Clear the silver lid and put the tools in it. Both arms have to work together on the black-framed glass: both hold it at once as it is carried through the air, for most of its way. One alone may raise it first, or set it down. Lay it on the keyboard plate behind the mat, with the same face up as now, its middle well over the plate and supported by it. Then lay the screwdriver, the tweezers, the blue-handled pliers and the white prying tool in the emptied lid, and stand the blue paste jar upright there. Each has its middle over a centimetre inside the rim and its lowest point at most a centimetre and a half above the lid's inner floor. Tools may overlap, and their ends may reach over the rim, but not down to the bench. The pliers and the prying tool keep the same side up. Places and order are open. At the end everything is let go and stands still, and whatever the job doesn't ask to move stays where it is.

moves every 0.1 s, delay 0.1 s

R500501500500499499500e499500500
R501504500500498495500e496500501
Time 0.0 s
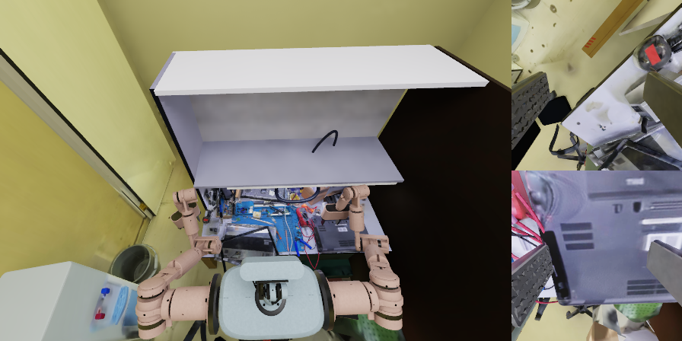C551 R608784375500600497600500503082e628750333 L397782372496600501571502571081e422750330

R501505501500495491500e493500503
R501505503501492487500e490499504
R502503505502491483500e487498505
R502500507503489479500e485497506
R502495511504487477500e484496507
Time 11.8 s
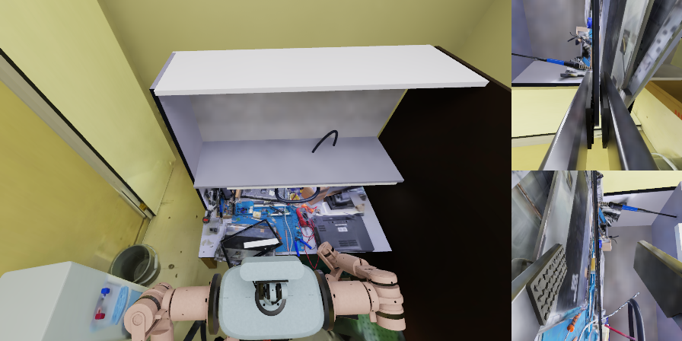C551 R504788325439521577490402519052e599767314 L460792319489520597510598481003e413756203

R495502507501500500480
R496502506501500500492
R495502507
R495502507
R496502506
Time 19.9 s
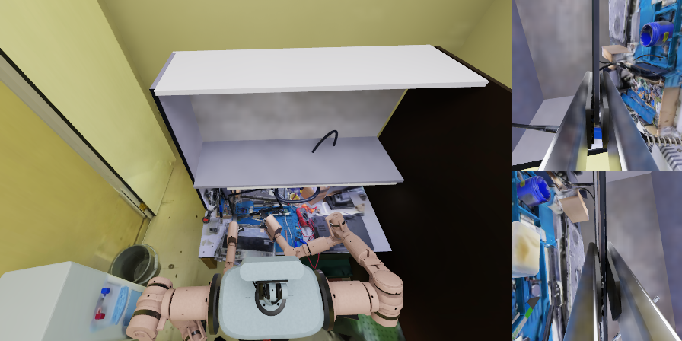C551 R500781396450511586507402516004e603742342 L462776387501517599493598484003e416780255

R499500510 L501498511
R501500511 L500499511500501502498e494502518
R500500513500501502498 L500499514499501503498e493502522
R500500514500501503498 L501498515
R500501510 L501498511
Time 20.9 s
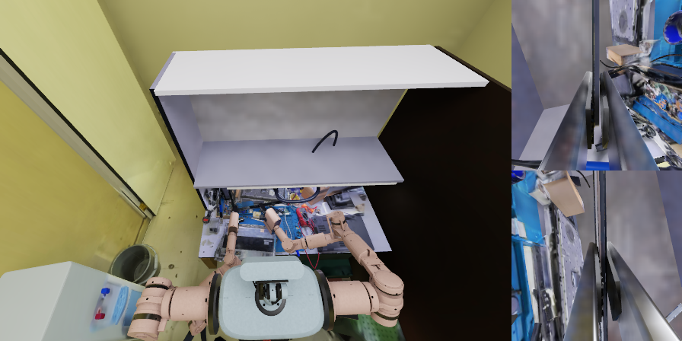C551 R500782408451510587513403518004e603740343 L462775401501518598487598482003e416781270

R501501512499500501498 L501500513499501501498
R501501513499501502498 L501500515
R501500509 L501500511499501501498
R501501508499501501498 L501500511e494498516
R501501511498501501498 L501501513499501501498e493498519
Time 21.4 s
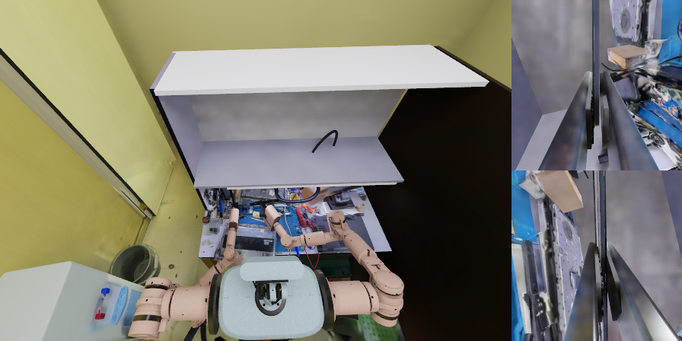C551 R501783414451510587515403519004e602739344 L463775407502520598486597481003e414780277

R501501512 L501501515499502500498
R500500509499501501498 L501500511
R501500508499502500498 L502501510499501500498
R502501510498502500498 L502502512498502500498
R501502510 L502502514
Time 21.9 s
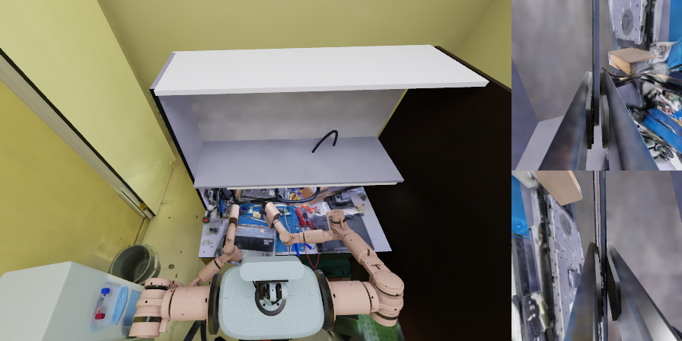C551 R501783419454512588515403521004e601738344 L463776413505522597485597479003e412779284

R502500508499502500498 L502501511
R502501507 L502502511499502500498e492496515
R502501509499502500498 L502503513499503499498e489495517
R503501510498503499498 L502503514499503499498
R502501507 L502502511
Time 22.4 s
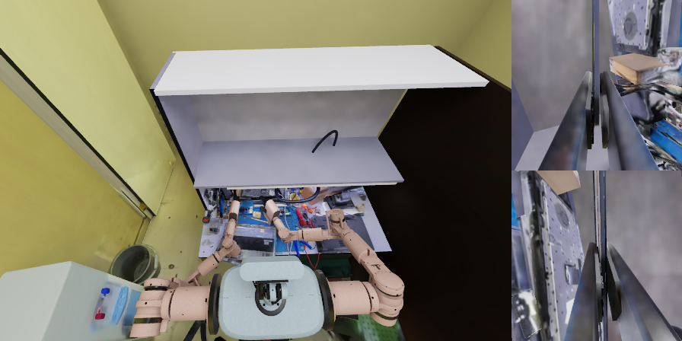C551 R503784424457514589514404523004e599737345 L464777419508524597486596477003e410777291

R502501507499502500498 L502502511499502499498
R503502508499503499498 L504505512498503499498
R503502508498504499498 L504505513498503499498
R503501506498503499498 L503504511499503498498
R503501505499503499498 L503504510499503498498
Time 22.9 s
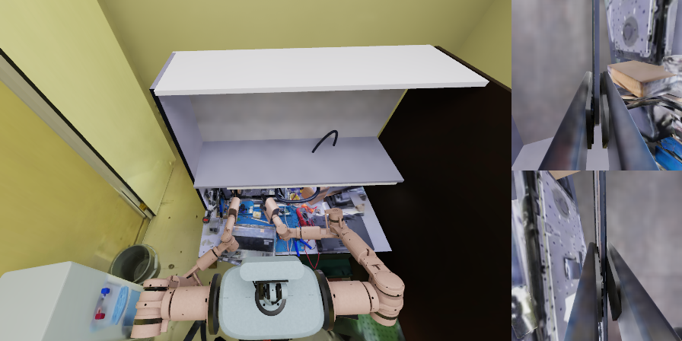C551 R505786428462518591513404525004e597736345 L465779425513526596487596475003e407775296

R504501506499504499498 L504505512499504498498
R504502506499504498498 L504505513499504498498
R503502506499503498498 L504505511499504498498
R503501505498503498498 L505506511499504497498
R505501505498504498498 L506507512499504497498
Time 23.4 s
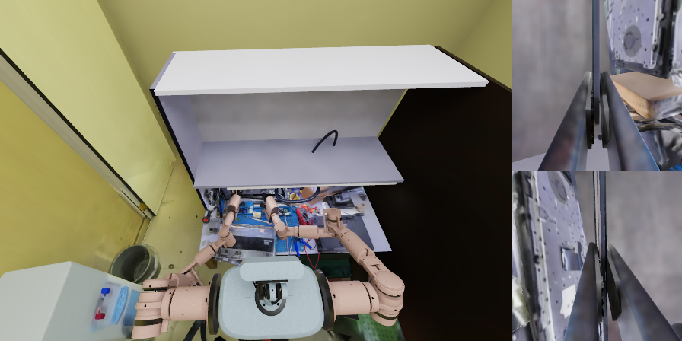C551 R507787431469521593511404525004e594736345 L468782431521527594489596474003e404773301

R505501505499505498498e493505496 L506507512499505498498e491493513
R504502504499505498498e492506495 L506506511499505498498e490493513
R502502502499503499498 L503504507499503498498
L501502503500501500528
L500501501500500500528
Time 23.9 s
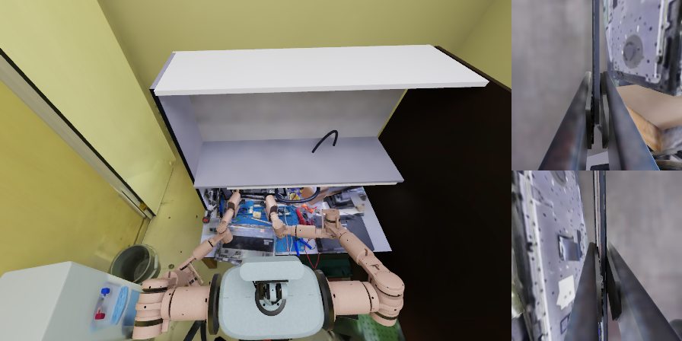C551 R509788433476524594508404526004e591737344 L470784436529527592492596474011e401770306

L499500501500500501511
L499500500
hold
hold
L498499495
L496497489
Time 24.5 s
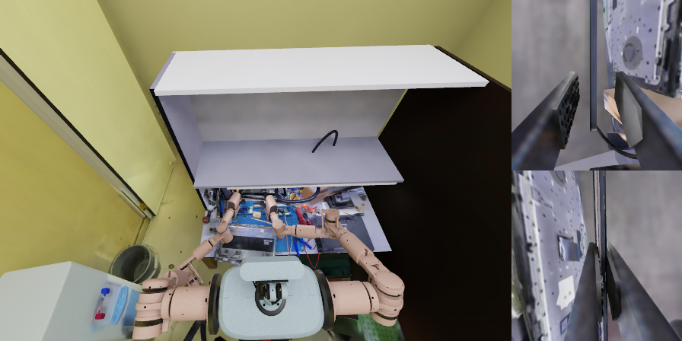C551 R509787433476524594509404526004e591737344 L470784436529528592492596473030e401770306

L495497487
L495497487
L495497486
L496497486
Re502506497 L495497486
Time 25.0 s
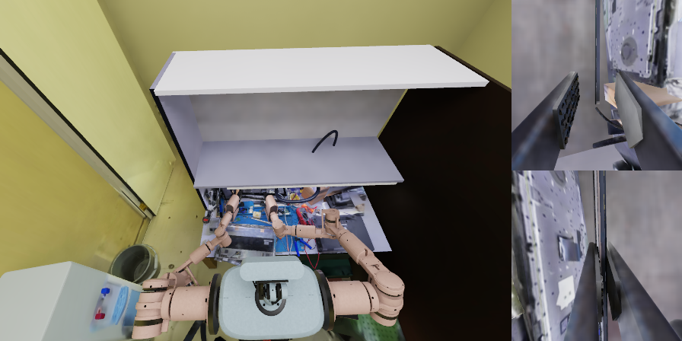C551 R509787433476524594509404526004e591737344 L468782429529527592492596474030e397772302

Re502506496 L496498490
R503506500498502499498 L497497494500500500520
R505509501497504497498 L498496496500500500520
R505509501497504497498 L499497498500500500507
R504509500497504498498
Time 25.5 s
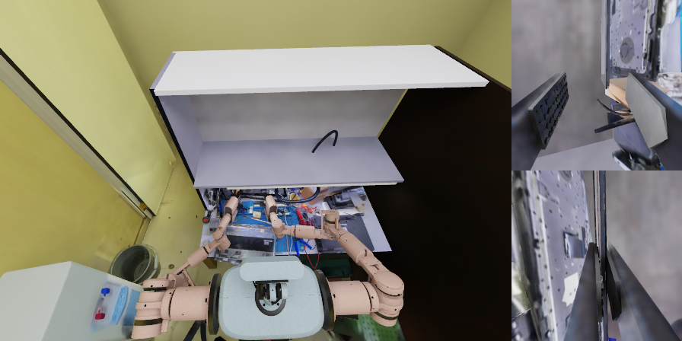C551 R510790433479527594507404529004e590738343 L467780425529527592492596474049e395772300

R501508500498503496498
R497506499498501495498
R497505498496501498540
R500504499495501500540e502504498
R500504499495500499519e504505498
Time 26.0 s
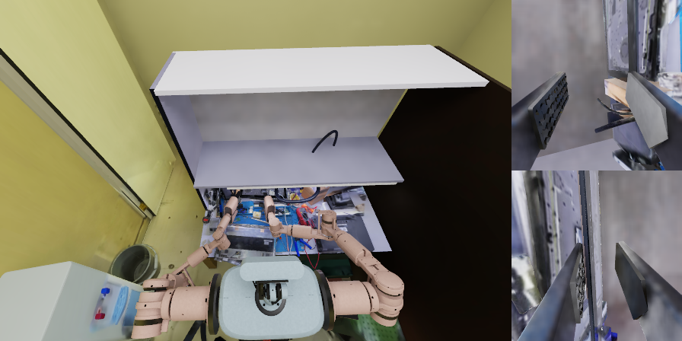C551 R510793433485532593502406533033e586737343 L467780425529528592492596474049e395772300

R501504500496500500500
R501503500496500500540
R501503500495500500540
R500502501495500500514
R501503501496500499500
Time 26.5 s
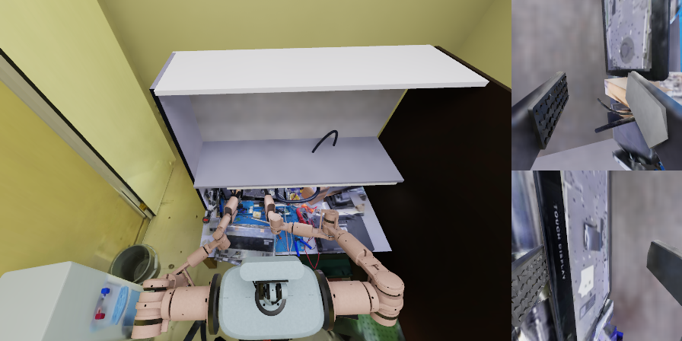C551 R511795432485540590501409541082e587737343 L467780425529528592492596474049e395772300

R501499496
R501496493
R501496492
R501497493e506508496
R501497494e506508496
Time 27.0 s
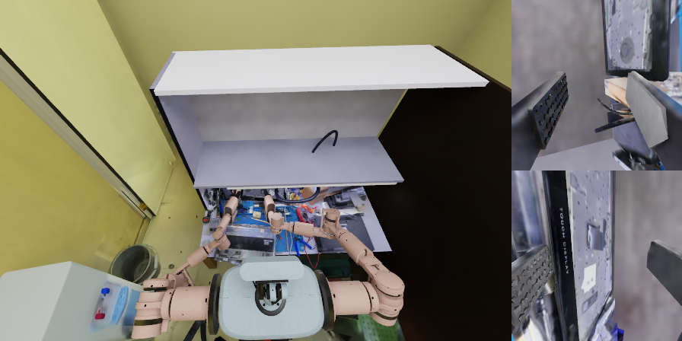C551 R510793430485543589500410543082e588736344 L467780425529528592492596474049e395772300

R502498494
R502497495
R501497495
R501497496
R501498497
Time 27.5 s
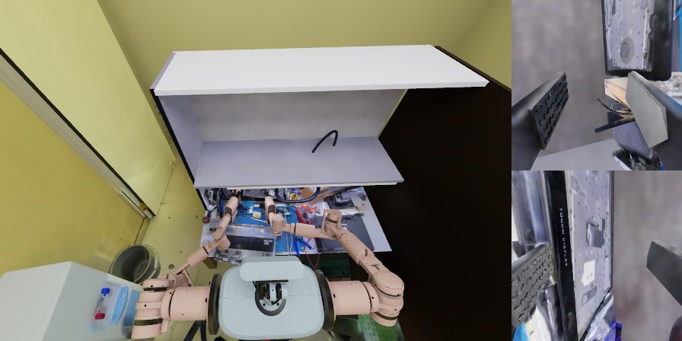C551 R511792427485543589501410543082e590737344 L467780425529528592492596474049e395772300

R501498497
R501499498
R501498499500500500468
R500497499500500500468
R500497500500500500488
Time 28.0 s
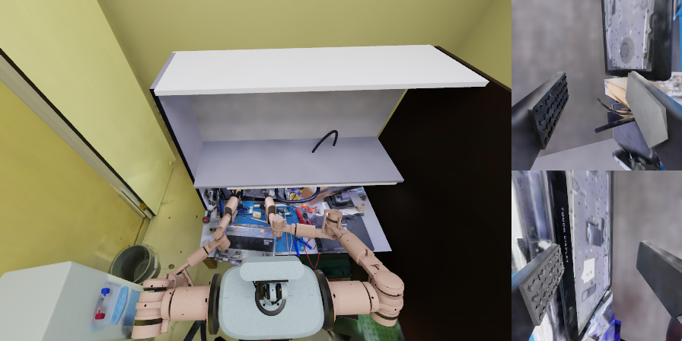C551 R511791425485543589501410543063e591738344 L467780425529528592492596474049e395772300

R501497500
R501497500e503506496
R500498500e502507496
R501499499
R501498499
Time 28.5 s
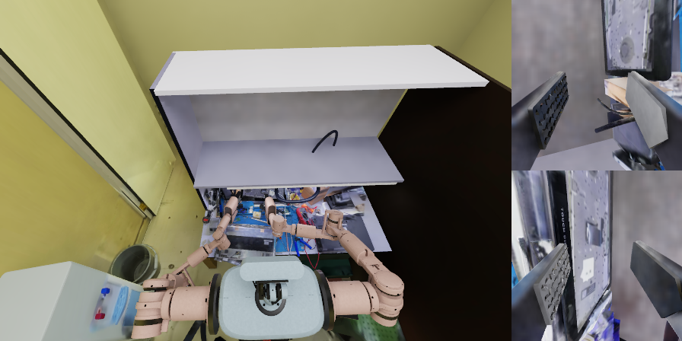C551 R511790424485543589500410543052e592738343 L467780425529528592492596474049e395772300

R501497500
R500497500
R500497500
R501497500
R500497500
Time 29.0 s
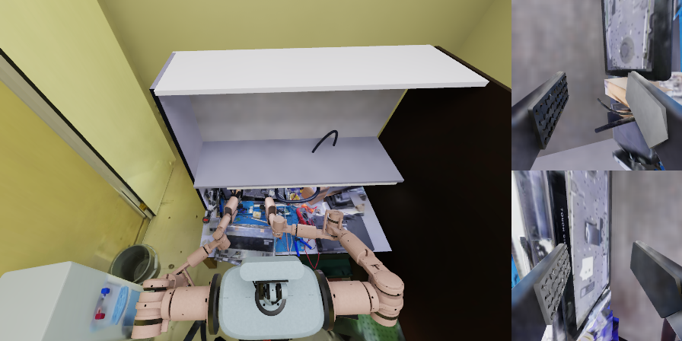C551 R511789424485543589500410543052e592738343 L467780425529528592492596474049e395772300

R500497500
hold
hold
hold
hold
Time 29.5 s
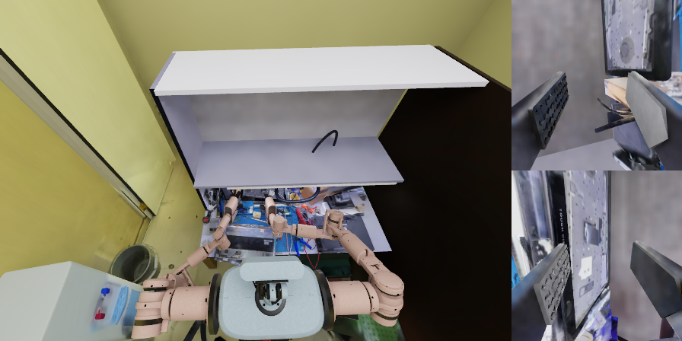C551 R511789423485543589500410543052e592738343 L467780425529528592492596474049e395772300

hold
hold
hold
L500501498e501501498
L500504492500498501500e505504492
L500507483500495503500e513509484
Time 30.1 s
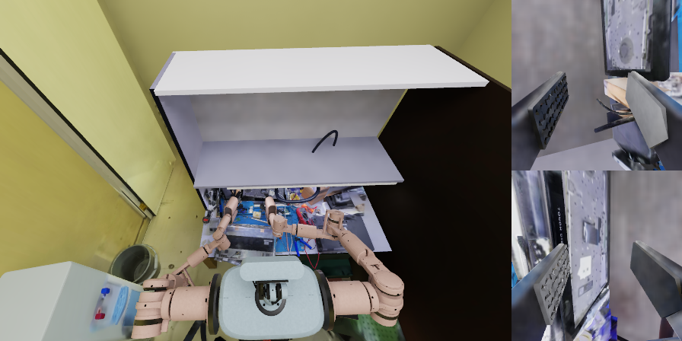C551 R512788424485543589500410543052e592738343 L466781424528528592492596474049e396773298

L499508475500492504500e520512475
L496506469500489503500e525513468
L490502464501487503500e528513462
L484498459501484503500e531511456
L476494455501481502500e534508453
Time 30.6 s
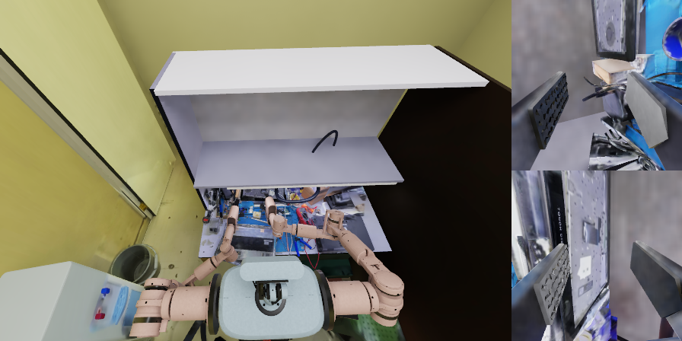C551 R512788424485543589500410543052e592738343 L464783412511528595489596473049e405778286

L469490452500480501500e534504452
L463488448500478500500e534501452
L459486447500477500500e533497455
L458486447499477500500e531494459
L460487450499479500500e528492465
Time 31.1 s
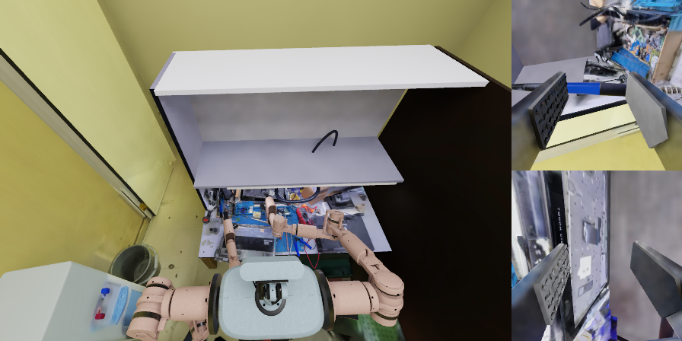C551 R512788424485543589500410543052e592738343 L445776383470526592498596472049e424780262

L466489456499482500500e522492471
L474492466499486499500e517493479
L485496479499492499500e510495488
L495499492e504498495
hold
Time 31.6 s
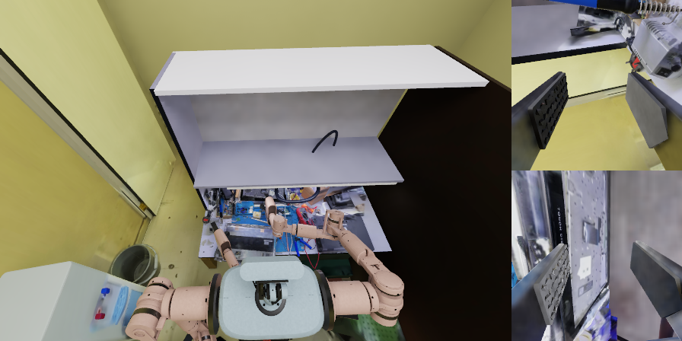C551 R512788424485543589500410543052e592738343 L432771366449528581506596471049e433777251

hold
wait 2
R496502500498501504500e498500500
R485506498491506514500e490500499
R468508494482511527500e479499498
R451508488476515537500e472497497
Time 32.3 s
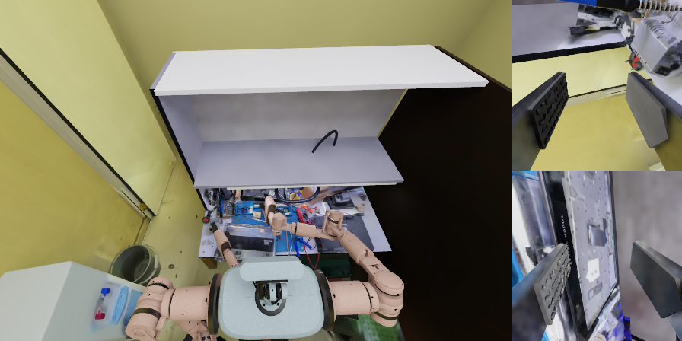C551 R508790423485549586516416551052e589738343 L432771366448528581506596471049e434777250

R438503482472518543500e467495496
R432495477470518543500e467494495
R434488476471517539500e469494494
R445485479476514532500e475495495
R465488487485508520500e485496497
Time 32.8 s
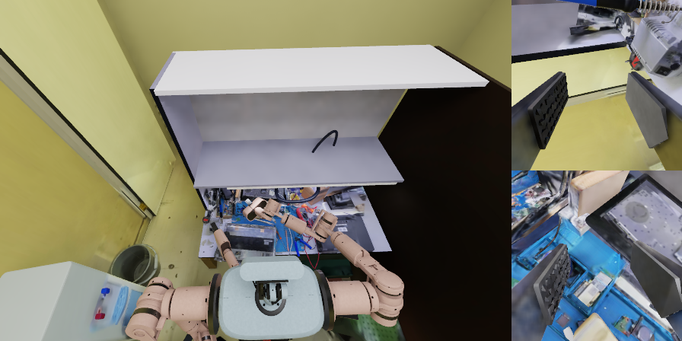C551 R477789412463570561575485564052e575736340 L432771366448528581506596471049e434777250

R485495494494503508500e494498499
R497499498
hold
hold
hold
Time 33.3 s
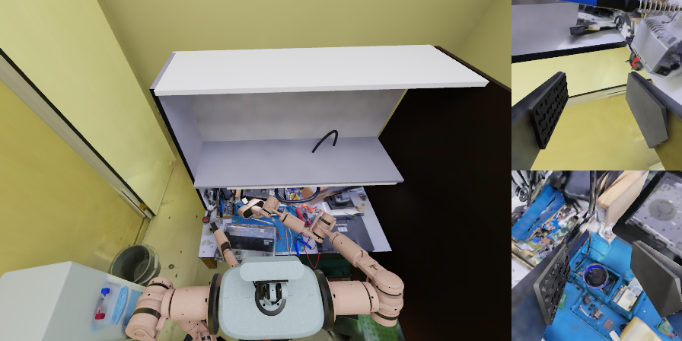C551 R471787410457571556580500560052e572735339 L432771366448528581506596471049e434777250

R499506500
R498512500
R498515500
R499515500
R499514500
R498514499
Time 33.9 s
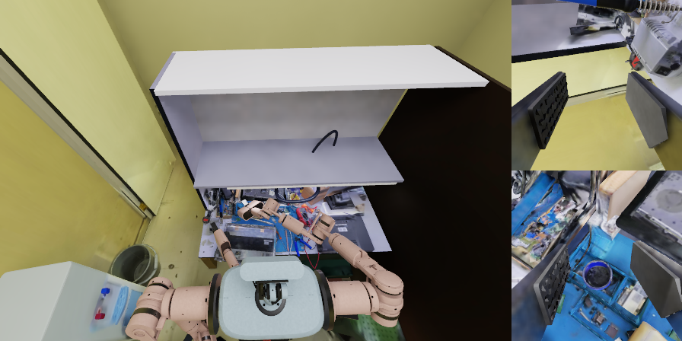C551 R470792410457571556580501560052e571737338 L432771366448528581506596471049e434777250

R498512499
R499512499
R500513500
R500515499
R500514499
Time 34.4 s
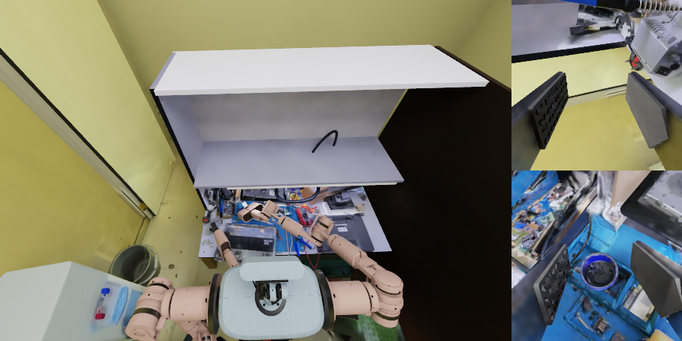C551 R470799410457571556580501560052e570739336 L432771366448528581506596471049e434777250

R500512499e499499500
R500511500e499498501
R500510500
R499507499
R499504500
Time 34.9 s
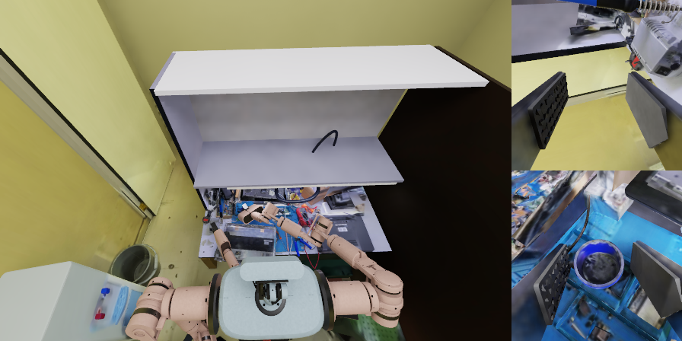C551 R470805410457571556580501560052e570739336 L432771366448528581506596471049e434777250

R500503500
R500502500500500500495
R500500500500500500495
R500500500500500500493
R500500500500500500493
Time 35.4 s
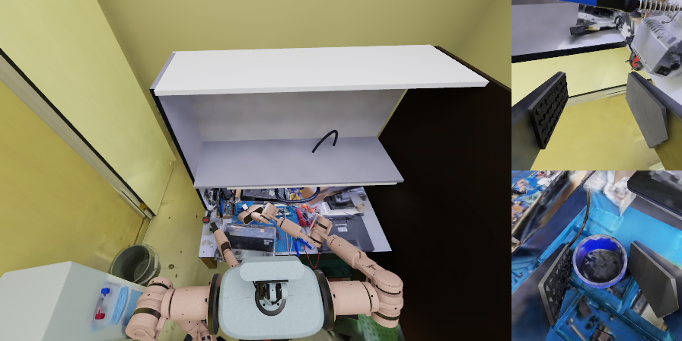C551 R470806410457571556580501560048e569740335 L432771366448528581506596471049e434777250

R500500500500500500493
R500500500500500500493
R500500500500500500493
R500500500500500500493
R500500500500500500493
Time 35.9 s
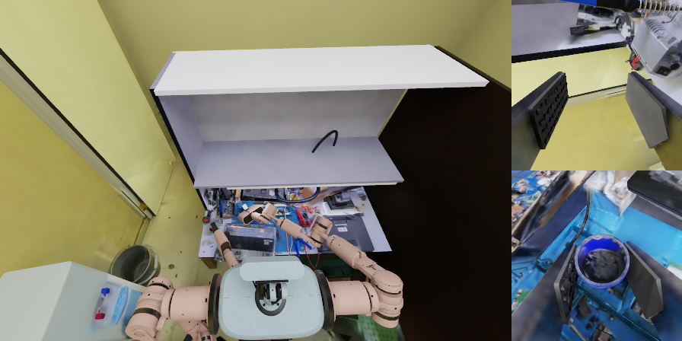C551 R470806410457571556580501560036e569740335 L432771366448528581506596471049e434777250

R500500500500500500493
R500500500500500500495
R500500500500500500495
R502495499500500500506
R503489498
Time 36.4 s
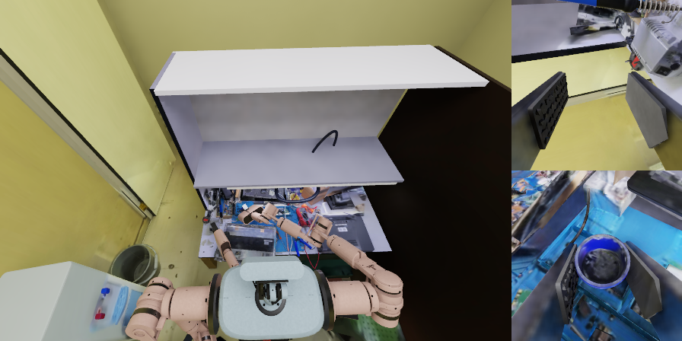C551 R470806410457571556580501560035e570740335 L432771366448528581506596471049e434777250

R503486497
R505486498
R505487499
R503493500
R501498500
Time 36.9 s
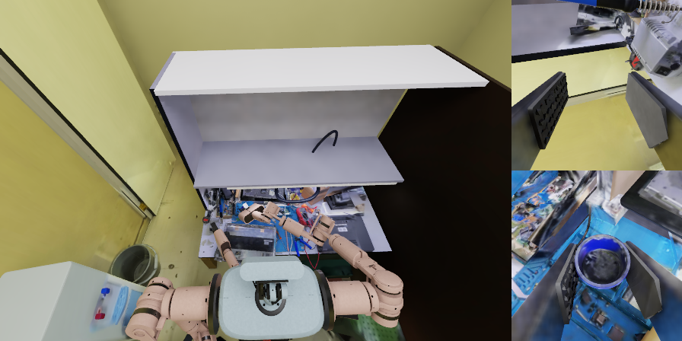C551 R471800408457571556580501561035e573739337 L432771366448528581506596471049e434777250

hold
hold
R498498495500497500500e504500502
R491492480501490500500e513500505
R485488459502482501500e524500508
R486491439502477501500e532500510
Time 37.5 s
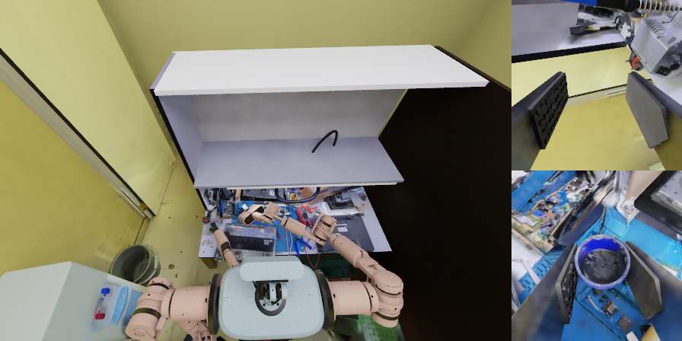C551 R469797402451570551573501569035e577739338 L432771366448528581506596471049e434777250

R494498427500475499500e534499509
R501503430499478498500e529498507
R504504453498486499500e519498504
R504503481499494499500e509499502
R502501497
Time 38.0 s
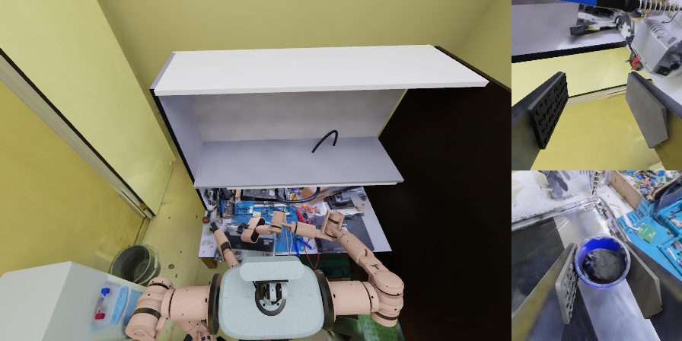C551 R467796371437571530544501590035e590739342 L432771366448528581506596471049e434777250

hold
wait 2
R500506500
R500511499
R500510499
R500506499
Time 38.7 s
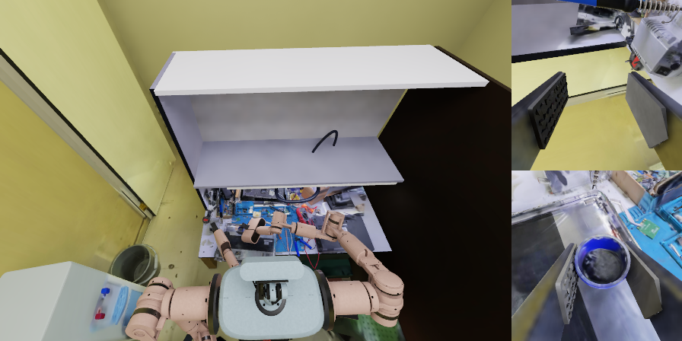C551 R468799371437571530544501590035e590740342 L432771366448528581506596471049e434777250

R500504499
R500503500
R499503500
R499502499500500500518
R500501499500500500518
